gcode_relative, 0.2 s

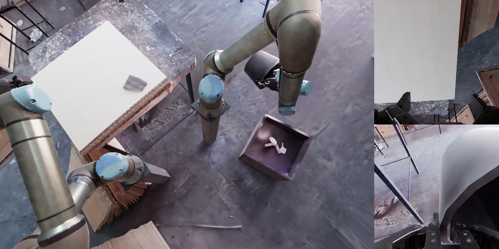R -38 -652 -111, 74 5 -67, -16 -96 -25, 15. L 369 341 425, 50 0 -87, 1 100 1, 88. Camera -314 10 990, 30 -11 -95, -62 -78 -10

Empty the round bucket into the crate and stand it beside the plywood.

T1 G91 G1 X37.3 Y1.5 Z29.4 A-0.8 B5.6 C3.8 S0.1
